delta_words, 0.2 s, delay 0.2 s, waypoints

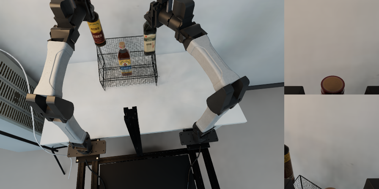R 19 430 640, -64 5 77, 77 0 64, 32. L -246 410 674, 14 1 99, 99 -1 -14, 26. Camera 893, -2 87 49, 100 2 0

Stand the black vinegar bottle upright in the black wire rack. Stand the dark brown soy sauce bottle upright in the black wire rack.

R left 2 down 14 away 8 tipnear 2 cw 1 close 32 L down 16 away 24 tipaway 1 ccw 2 close 26
